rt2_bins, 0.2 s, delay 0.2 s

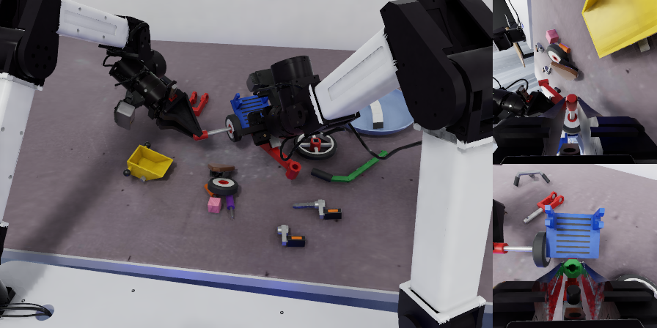R 406 -38 59, 62 45 -64, 57 -82 -4, 24. L 371 85 60, -31 -79 -53, 45 37 -81, 16. Camera -250 -122 550, 74 13 -66, 17 -99 -1

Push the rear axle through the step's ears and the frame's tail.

0 128 128 128 128 128 128 225 131 123 128 129 127 129 255
